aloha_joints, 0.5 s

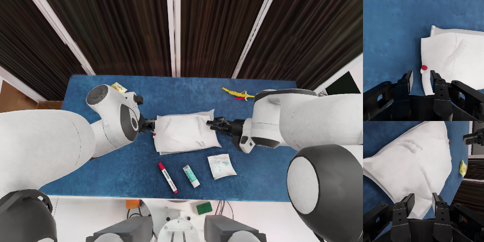R joints -2 22 -5 -140 94 127 67, 484 -160 59, 32 75 -58, 23 53 82, 32. L joints -8 13 -6 -143 -35 156 -31, 461 120 74, 1 -27 -96, 8 -96 27, 30. Camera 193 -12 860, 36 -2 -93, -1 -100 1
[-0.137, 0.231, -0.100, -2.489, -0.607, 2.720, -0.539, 0.35, -0.034, 0.390, -0.080, -2.441, 1.644, 2.213, 1.174, 0.37]

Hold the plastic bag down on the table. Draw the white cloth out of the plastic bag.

[-0.154, 0.275, -0.103, -2.461, -0.611, 2.757, -0.573, 0.35, -0.035, 0.383, -0.080, -2.449, 1.646, 2.215, 1.171, 0.38]
